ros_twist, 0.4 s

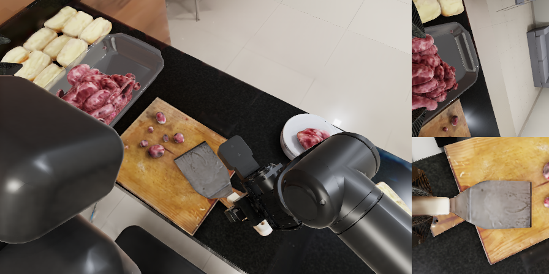R 279 -162 88, 10 24 -97, 93 -37 0, 28. L 267 441 251, 75 -32 -58, -38 -92 2, 95. Camera 82 -196 763, 40 26 -88, 55 -84 0

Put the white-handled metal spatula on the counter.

right_twist: {linear: {x: -0.005, y: 0.000, z: 0.095}, angular: {x: 0.00, y: 0.01, z: 0.00}}
right_gripper: {position: 0.000}
left_twist: {linear: {x: 0.000, y: 0.000, z: 0.000}, angular: {x: 0.00, y: 0.00, z: 0.00}}
left_gripper: {position: 0.095}
